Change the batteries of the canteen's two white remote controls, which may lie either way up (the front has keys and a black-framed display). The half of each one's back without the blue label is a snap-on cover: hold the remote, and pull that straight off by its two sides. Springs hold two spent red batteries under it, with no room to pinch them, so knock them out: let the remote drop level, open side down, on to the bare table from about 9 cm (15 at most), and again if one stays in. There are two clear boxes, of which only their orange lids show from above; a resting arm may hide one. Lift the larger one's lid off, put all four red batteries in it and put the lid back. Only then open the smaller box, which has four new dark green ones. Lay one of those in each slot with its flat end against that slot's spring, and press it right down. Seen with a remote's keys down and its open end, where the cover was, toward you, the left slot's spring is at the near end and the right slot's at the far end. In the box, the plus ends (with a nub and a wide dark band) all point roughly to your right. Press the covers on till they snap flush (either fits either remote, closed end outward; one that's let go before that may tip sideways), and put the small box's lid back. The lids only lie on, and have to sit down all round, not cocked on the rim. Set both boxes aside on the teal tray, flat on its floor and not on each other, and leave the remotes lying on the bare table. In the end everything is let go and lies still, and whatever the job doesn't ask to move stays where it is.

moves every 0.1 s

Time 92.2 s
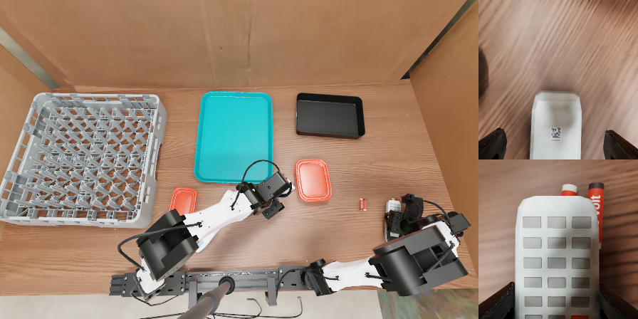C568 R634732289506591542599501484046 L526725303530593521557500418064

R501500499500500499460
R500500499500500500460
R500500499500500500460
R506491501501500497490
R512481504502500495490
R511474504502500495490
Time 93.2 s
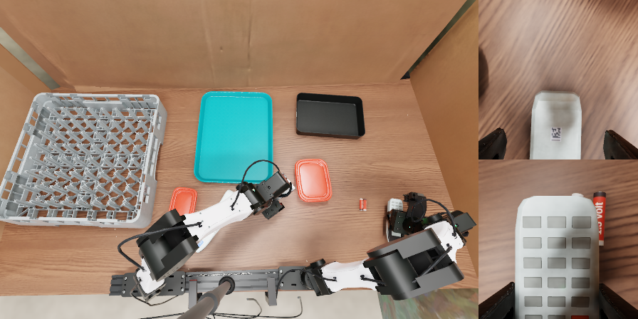C568 R632724290505590544599502484046 L526725303530593521557500418064

R482460516512502499490
R472470517513503503490
R463476516513504506490
R460478518514505507490
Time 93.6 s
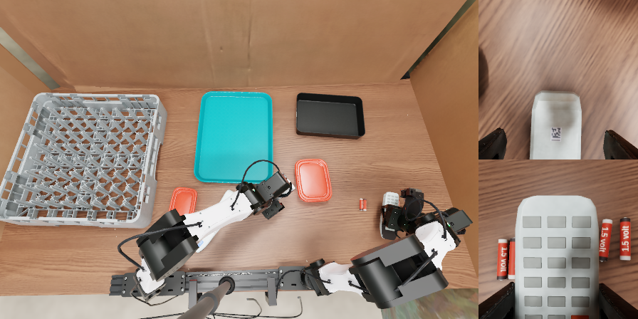C568 R623718294503585553598507483046 L526725303530593521557500418064

R459479518515505507490
R457480518516505508490
R468484513512504507490
R468484513512504508490 L496491502499499498514
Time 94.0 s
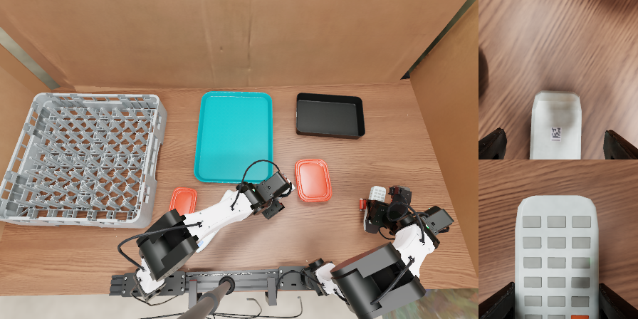C568 R611715297500579562597514482046 L526725303530593521557500418064

R465485514513505508490 L492483503498497496514
R457484516514505509490 L488475505497496493507
R467485512511504508490 L490477505497496494500
R468486512510504510490 L485482507495495493500
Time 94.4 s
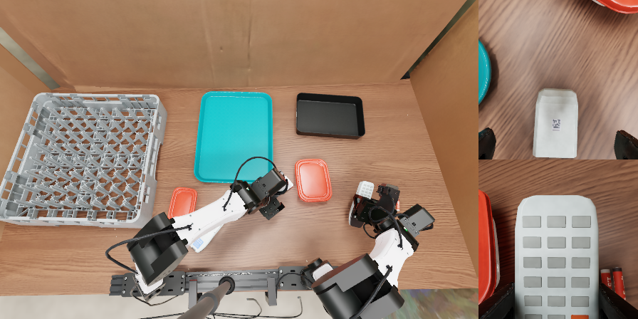C568 R599712302497570571596523482046 L525718303536591521559496419077

R465487512510503511490 L481488505493494492500
R458486514511502513490 L478488505492493489500
R456485514510501516490 L479485507492492486500
R456486514509500518490 L479485506491492484500
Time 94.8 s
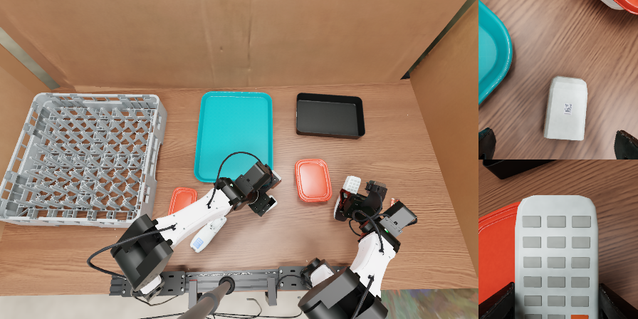C568 R587709306489562577593535486046 L518716305544588518563484424077

R458487512507500518490 L480487505491493485500
R458487512506499519490 L479489504490493485500
R458486512506498520490 L479488504490494484500
R461488511505497519490 L480488503490494485500
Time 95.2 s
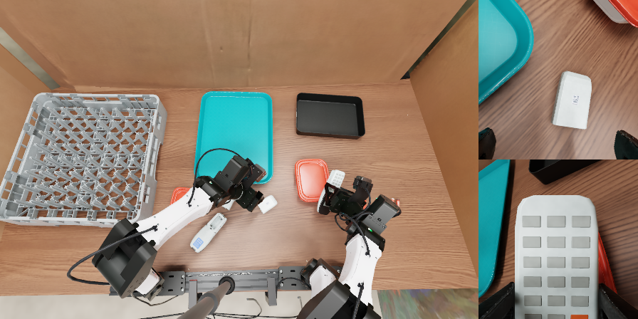C568 R573707310476554580586550492046 L510713307555582516566468432077

R460489510504497520490 L481487503490494484500
R458488510504497520490 L481487502490494483500
R460488509503497520490 L481488502490494484500
R460489509502497521490 L481488502490494484500
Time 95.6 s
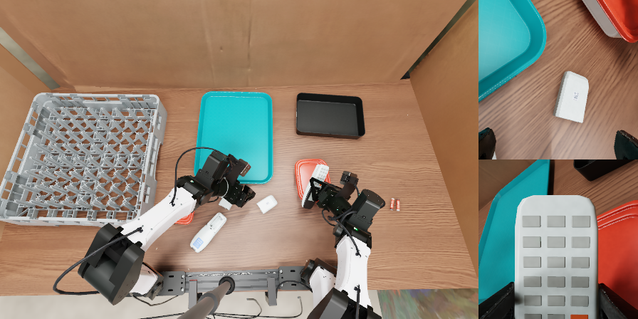C568 R561704314464546581579562500046 L504710308565575515566455440077

R459490509501497521490 L481487503490494483500
R462492508500497521490 L481487502490494484500
R462494508497496521490 L480487502490494483500
R462496509495496521490 L479486502490494482500
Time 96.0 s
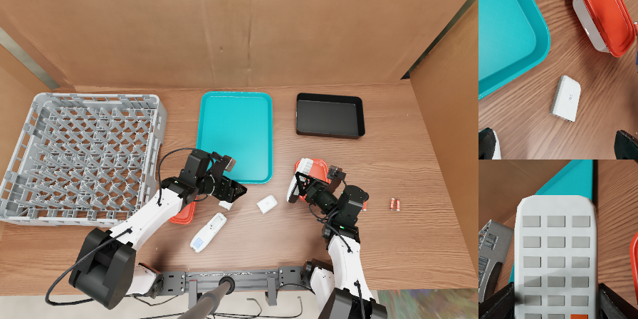C568 R546700318448532579565575511046 L497707310576564515562439451077

R466497507495496519490 L481487502491495484500
R467498508492495518490 L480486501490495483500
R466498509490494517490 L479485502490494481500
R471496509492495514490 L481487501490495484500
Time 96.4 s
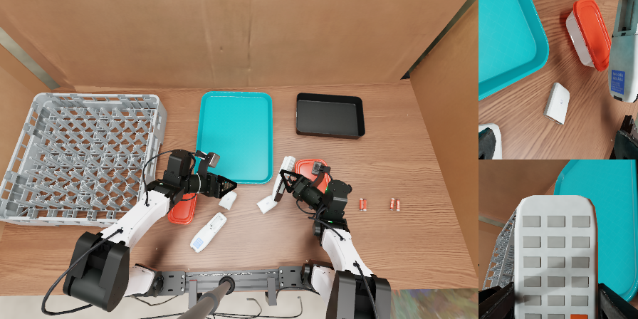C568 R533701319435528571550586511046 L490705312584552518555426461077

R470488513494493514490 L480486501489495483500
R467482517495491514490 L478485502489494481500
R472482517496492512490 L480486501491495484500
R469481516495491513490 L479487499489495483500
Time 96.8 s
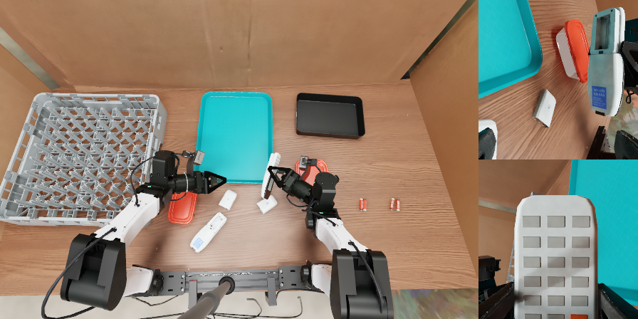C568 R523700322426524562538592509046 L483702314589539522545415471077

R465480516495489514490 L478485501489495482500
R469481515496490513490 L480487501490495484500
R468482514495490513490 L479488500488495483500
R464482515493489514490 L477488500487495482500
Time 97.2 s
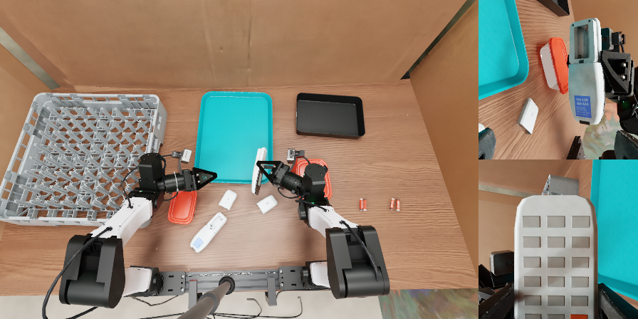C568 R514698325417519553527596508046 L477698316592528527534409477077

R468483514494490512490 L479490500487495484500
R467484513494490513490 L479492499485496483500
R464483513494489513490 L477494500483495482500
R468486512494491511490 L479499500482496484500
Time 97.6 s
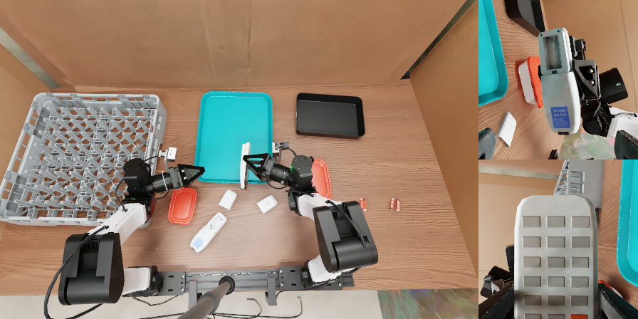C568 R500696328408509539512599504046 L469691318593510534518404480077

R470487511493492510490 L487506499478497486500
R472486511495494509490 L493507499480498488500
R472486511496495508490 L494507501482498489500
R477488509497496507490 L493508502483497491500
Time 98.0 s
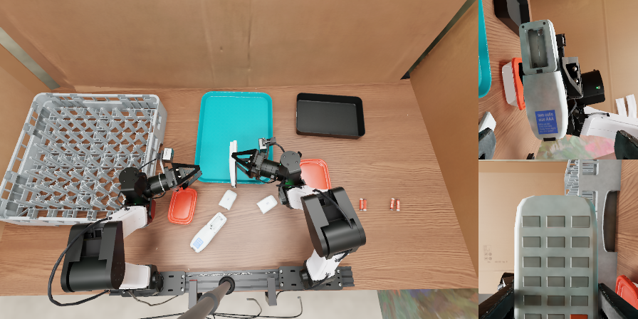C568 R491695329405504531504600500046 L468689318593502536507401488077

R486489509498499505490 L499509503484498493500
R494490509499500503490 L503509503488498495500
R497489508 L506509504491498497500
R498489508 L507510504492498498500
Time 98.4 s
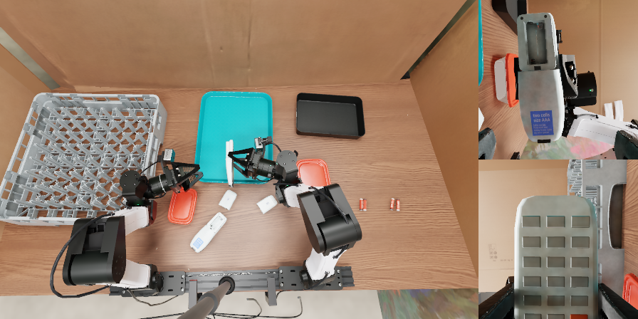C568 R489695330404503529502600497046 L469689317594500535502400496077

R498490508 L508508505494497498500
R498490508 L507508505495497498500
R498492506 L507509506494497498500
R499496504 L505510506494497499500
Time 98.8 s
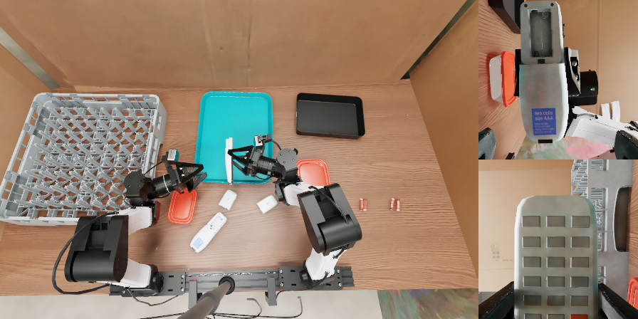C568 R489693331404501529501600498046 L472689317594499535500400498077

R500498502 L502509506495497500500
R500498502 L500509506496497500500
L499509505497497500500
L499508505497497500500
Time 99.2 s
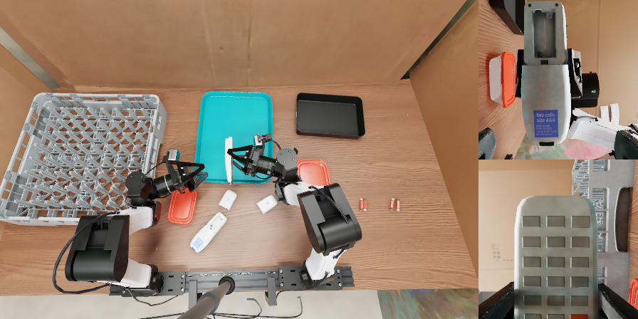C568 R489692331404501529501600498046 L472689318593499536500400499077

L499508504497498500500
L500507503
L500505502
L500503501
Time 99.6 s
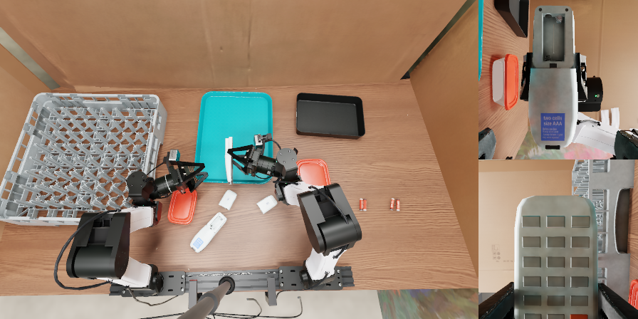C568 R489692332404501529501600498046 L472691318593500538500400501077

hold
hold
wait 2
L513501501
L526501501500501499500
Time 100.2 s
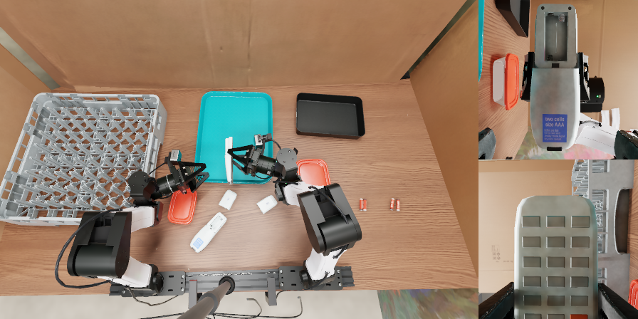C568 R489692332404501530501600498046 L474692318593500537500400502077

L532501502
L527500506500500498500
L521497509
L513495510
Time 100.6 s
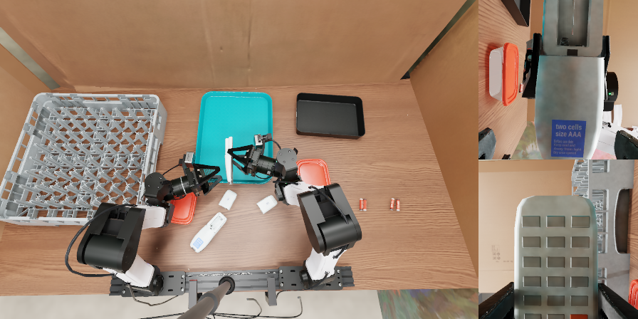C568 R489692332404501530501600498046 L483694317594501534499400504077

L511492510502498499500
L510491510503498499500
L511491509503498499500
L510492509503498499500
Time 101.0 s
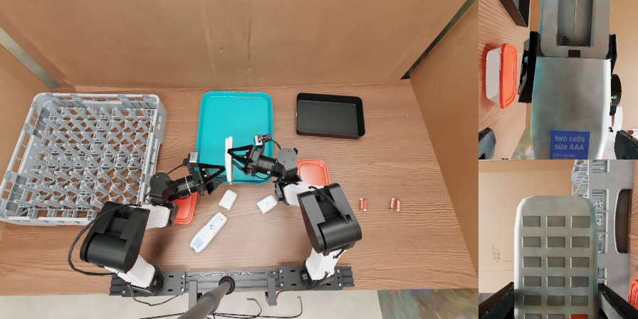C568 R489692332404501530501600498046 L487694317594501535499400505077

L510492509503499499500
L509492509503499499500
L509492509503499499500
L508492508503499499500
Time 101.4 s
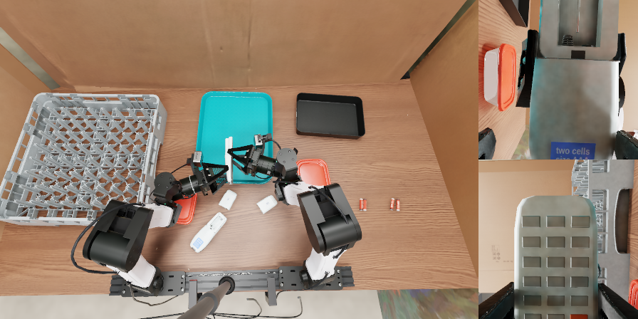C568 R489692332404501530501600498046 L490695318594501535499400505077

L505492508503499499500
L503491508503499499500
L502491507503499499500
L502491507503500499500
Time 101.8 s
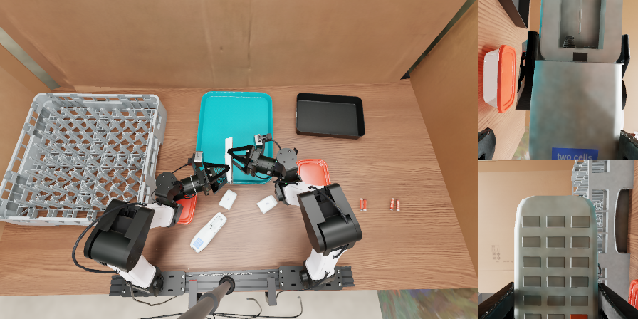C568 R489692332404501530501600498046 L491695318593501536499400505077

L502491506
L501491506
L501494504
L500496502
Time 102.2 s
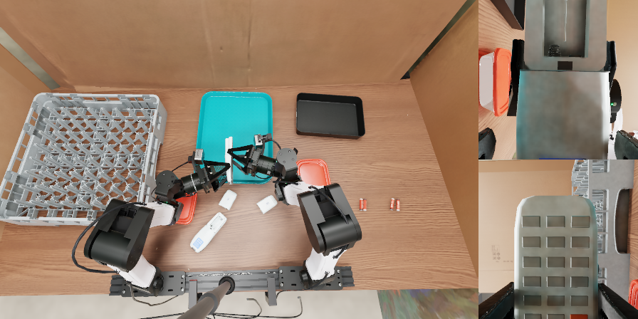C568 R489692332404501530501600498046 L491693319593499536498400503077

L500498501
hold
hold
L500499500500500500460
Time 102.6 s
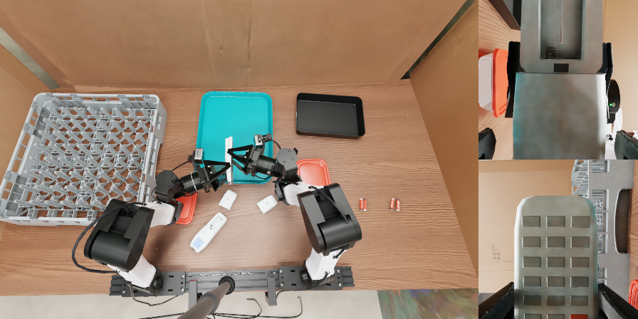C568 R489692332404501530501600498046 L491693320593499536498400502077

L500500500500500500460
L500500500500500500460
L500501500500500501460
L500501500500500501460
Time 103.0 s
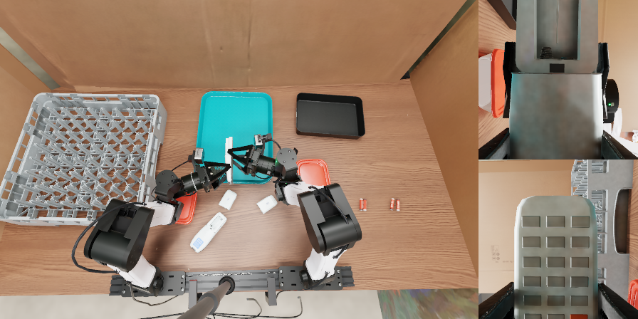C568 R489692332405501530501600498046 L491692320593499535498400502053

L500500500500500501460
hold
hold
hold
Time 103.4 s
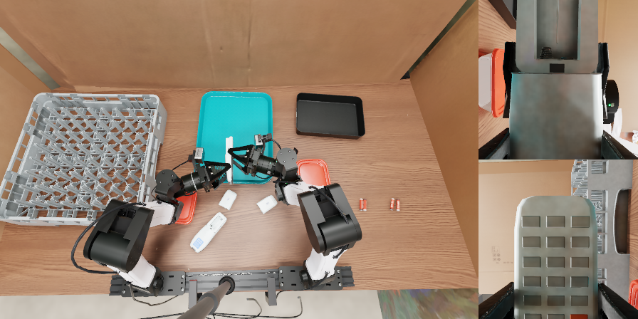C568 R489692332405501530501600497046 L491692320594499535498400503053

hold
R499499499501500500524
R499499499501500500524
R499500499501500500521
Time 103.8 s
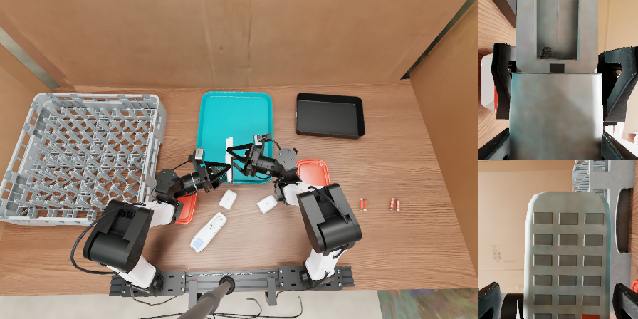C568 R488692331404501529500600498068 L491693320594500535499400503053

L499498499
R502501501 L499498499
R502502501 L499498499
R502501501
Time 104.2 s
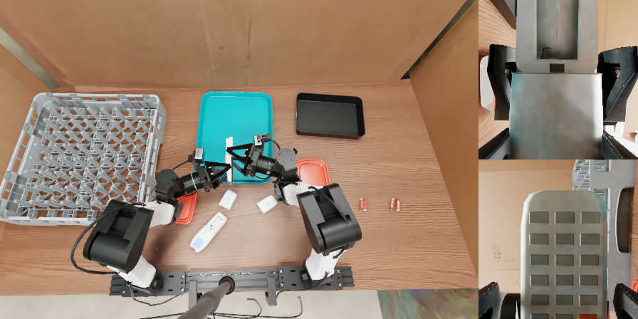C568 R488692331404501529500600498069 L491693320594500535499400502053

R514501502
R527501503
R534502501
R536503498
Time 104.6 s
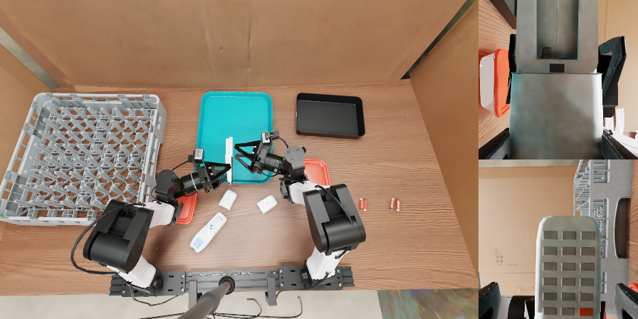C568 R496691334405500532500600499069 L491693320594500535499400502053

R530507491498497491460 L500503492502502506490
R527512486495495484460 L501506484505505513490
R525505484502493479472 L502505477511508518490
R524494490512490479491 L503499475519511519490
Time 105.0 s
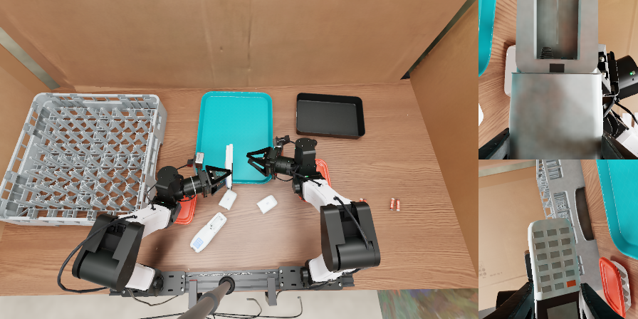C568 R506697330407524527518596477024 L491698315593516532514401509053

R524492495517489478495 L505499474522513520490
R525494498519488478500 L507497475524515520490
R526498500518488477500 L508494479525515519490
R527502502516489475500 L508490485527514519490
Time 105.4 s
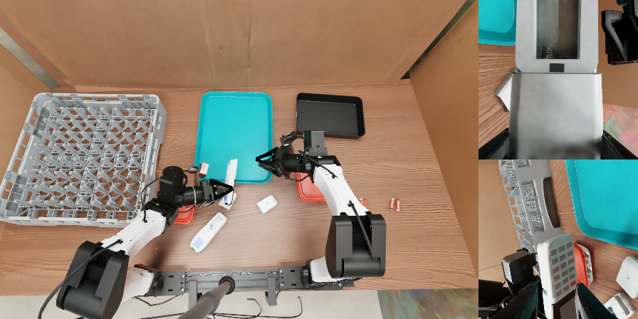C568 R513695326412544518541589481022 L491703304591536521537407499053

R528507503513490474500 L507491486526514519490
R529514503509491474500 L507493487525514519490
R531519502505492474500 L506495488524513519490
R532522501501493473500 L506496488522513520490
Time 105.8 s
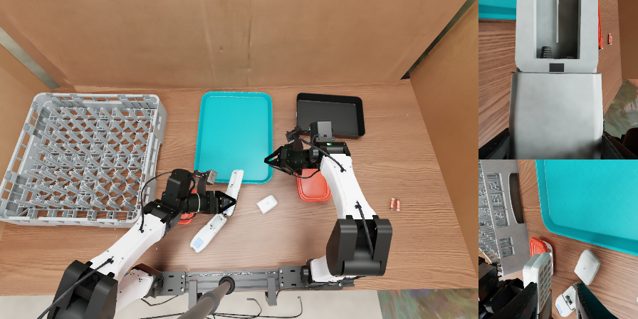C568 R521694325424564515563577492022 L492705295583553514555419481053

R532523500499493473500 L505497488521512520490
R531522500498493473500 L505496489520512520490
R532522499497494473500 L504497489519511520490
R533522497495495473500 L504497489518511520490
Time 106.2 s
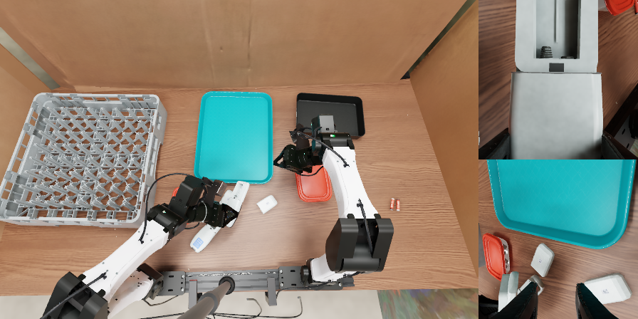C568 R530697325443582511582557497022 L493708287571570511568436464053

R534521496494495473500 L504498489517511520490
R534521496494495473500 L504498489517510520490
R533521496494495473500 L503498490517510520490
R532520495493495473500 L503498490516509521490
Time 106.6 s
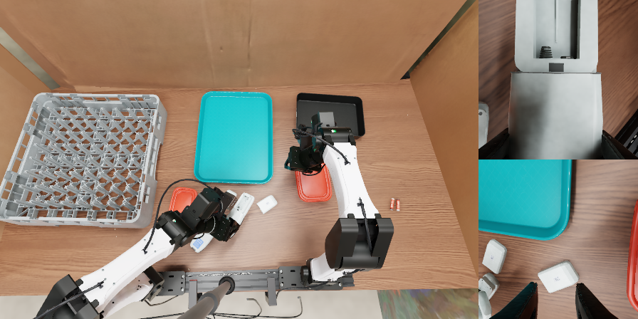C568 R538699324463593508593537499022 L493711280557582510574455450053

R532520495493495473500 L503497490516508521490
R532521495493495473500 L503498490516508520490
R528524495493496477500 L502501492515507520490
R524526495493497480500 L501504493514506520490
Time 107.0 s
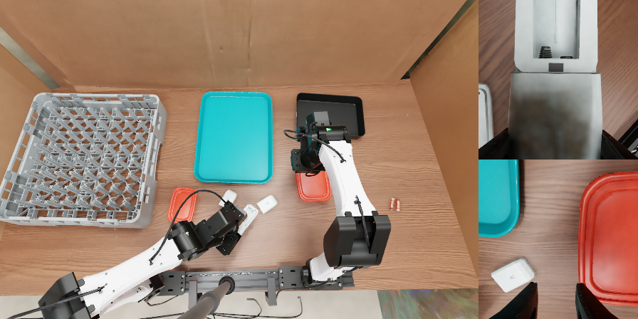C568 R547702323489599505599511503022 L493713272537592515574481435053

R518532494493498485500 L502509495512505517490
R513540493492499489500 L502512498510503514490
R508536489491499493500 L502517501507501510490
R505529488491500496500 L501521503505499507490
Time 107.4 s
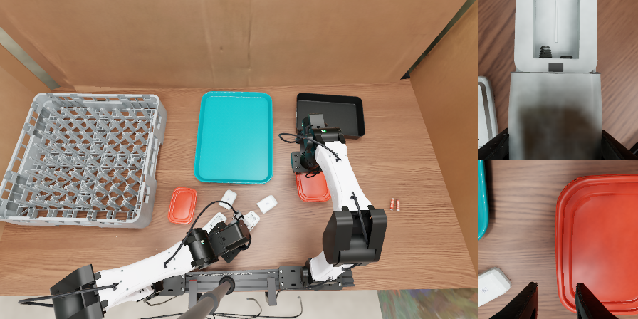C568 R551707323498600504600501504022 L494718270526594521571496430053

R503520490492500498500 L501526503504499504490
R501518491493500498500 L495532500502499505490
R501518490493500499500 L493526499500499505490
R501518490493500499500 L494523499500499505490
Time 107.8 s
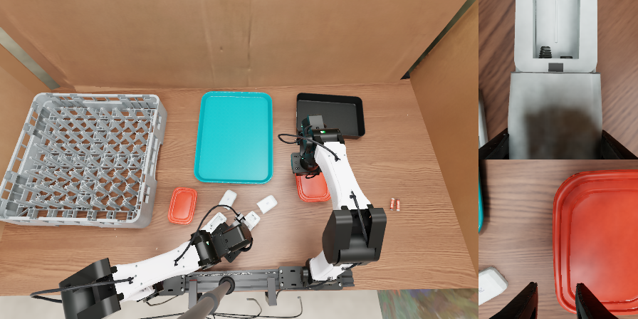C568 R551709322499600502600501504022 L495725270525594523571498430053

R501515492494500499500 L497520499500499503490
R501509495496500499500 L496521499500499504490
R500504498 L495518498500500504490
L496515499500500504490
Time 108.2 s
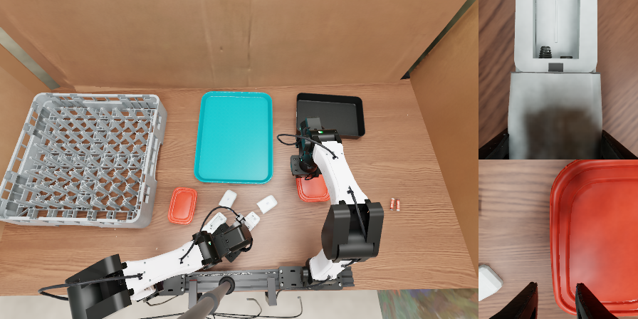C568 R551712321500600498600500505022 L495730271525594524572499430053

L496514499500500503490
L496515498500500503490
L495515498500500504490
L495515498500500504490
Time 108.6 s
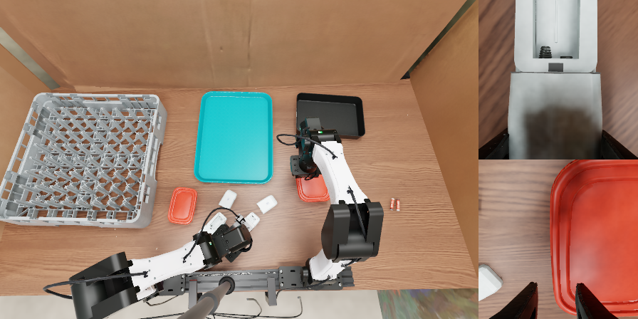C568 R551712321500600498600500505022 L495733271525594524572498430053

L496512498500500504490
L496509498500500504490
L496507498500500503490
L496506499500500503490
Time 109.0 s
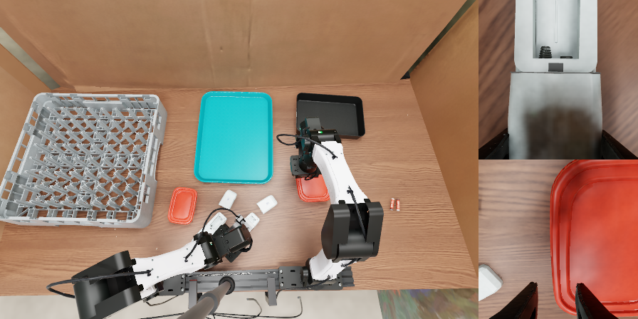C568 R551712321500600498600500505022 L495734271525594524572499431053

L496506498500500503490
L497506499500500503490
L497505499
L498503499
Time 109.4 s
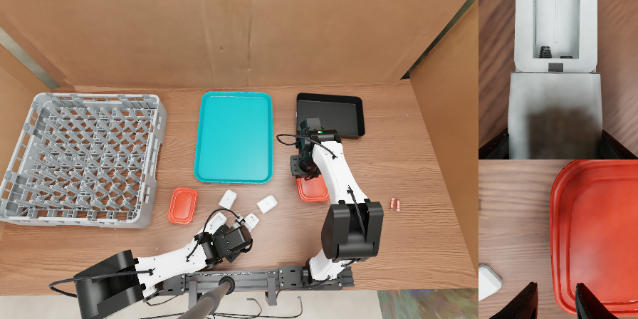C568 R551712321500600498600500505022 L494735270523594524572500430053

L498502499
L498502500
L498502500
L499502499
L499502500
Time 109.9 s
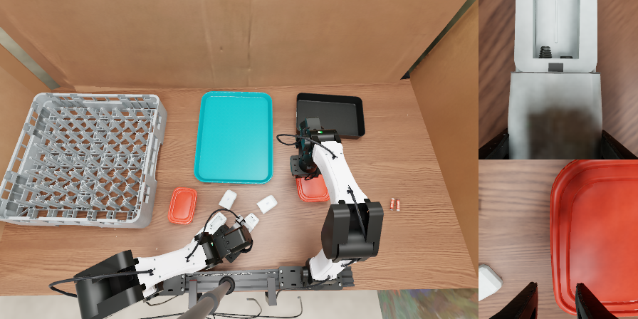C568 R551712321500600498600500505022 L494735270523594524572500430053

R499509499500499500500 L499502500499500501520
R498518498500498500500 L499502500499500501520
R498522498 L499501500500500501517
R499520498
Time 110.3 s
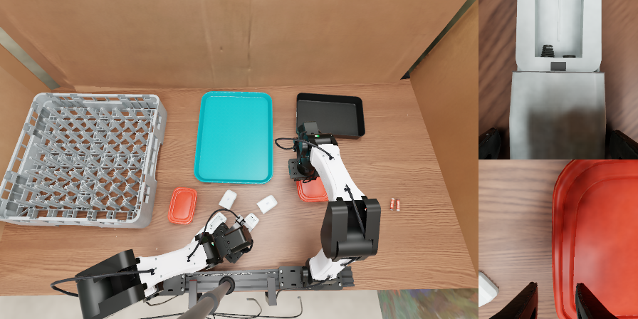C568 R551718320500600498600500506022 L494735270522594524572501431071

R500518500
R500518501
R500512501 L505493501500500498500
R500506500 L510487503501500496500
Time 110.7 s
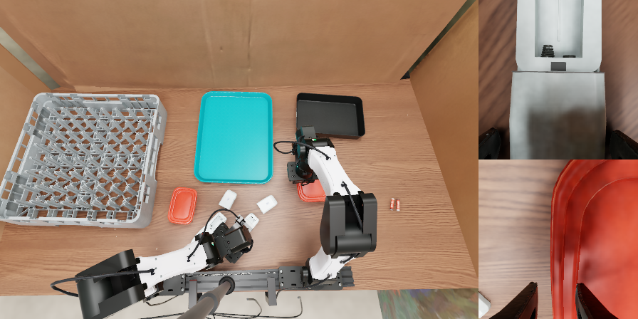C568 R551723320500600497600500506022 L494735270522594524572501431072

L513482504502500495500
R500499502 L513482505502500495500
R500499502 L514478505502500494500
R500499502 L513475505502500494500
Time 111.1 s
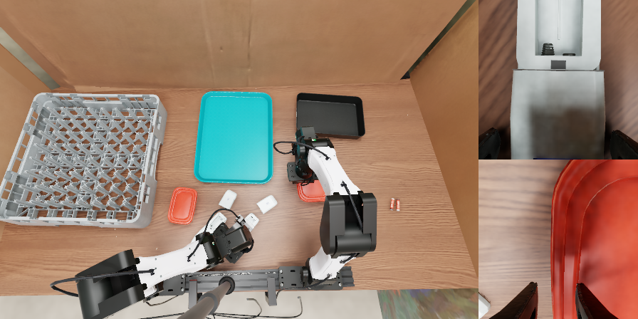C568 R551723320500600497600500506022 L493735270521595524572502431072

R500499502 L513473505502500493500
L514472505503500492500
L514472505503500493500
L513472505502500493500
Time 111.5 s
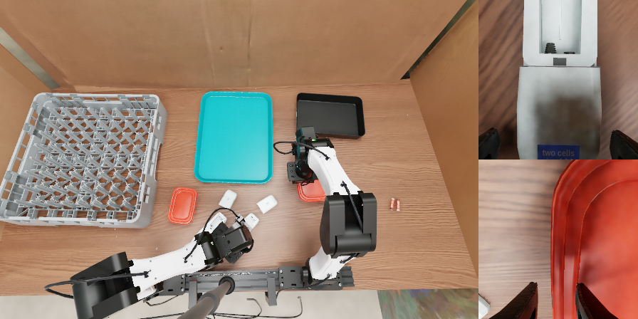C568 R551724320500600497600500506022 L493732270521595524572502431072

L514473505502500493500
L514475505502500493500
L514478505502500493500
L513480505502500493500
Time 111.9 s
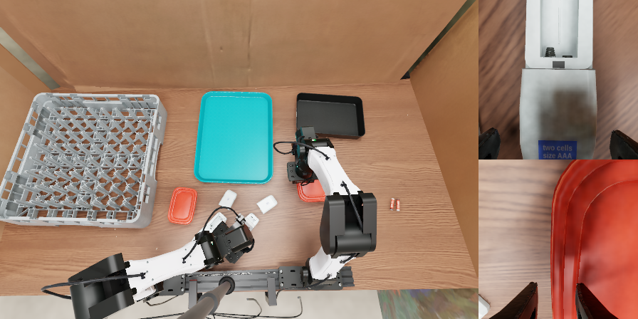C568 R551724320500600497600500506022 L494730270521595524572502431072

L513481505502500493500
L513481505502500493500
L512481505502500493500
L510484504502500494500
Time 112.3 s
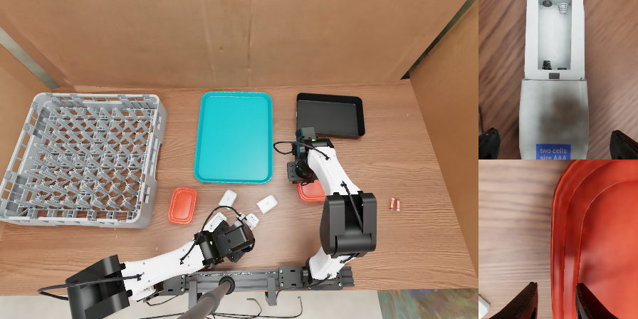C568 R551724320500600497600500506022 L496727271525594526572500431072

L505492501501500497500
L502498500
hold
hold
